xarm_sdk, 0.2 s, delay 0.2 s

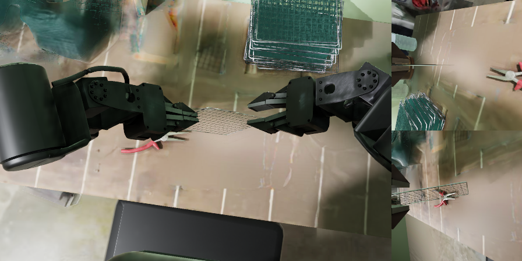R 316 -56 210, -14 70 -70, -99 -9 10, 24. L 289 66 202, 15 -69 -70, 95 30 -9, 3. Camera 158 28 907, 16 3 -99, 18 -98 0
right.set_servo_cartesian([316.3, -55.7, 210.4, 171.6, 44.7, -90.8])
right.set_gripper_position(191)
left.set_servo_cartesian([289.1, 66.2, 202.4, -172.5, 44.7, 113.0])
left.set_gripper_position(23)

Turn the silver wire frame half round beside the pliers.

right.set_servo_cartesian([306.7, -35.7, 189.3, 179.6, 45.2, -78.1])
right.set_gripper_position(203)
left.set_servo_cartesian([283.9, 65.3, 201.0, -180.3, 45.3, 100.8])
left.set_gripper_position(0)
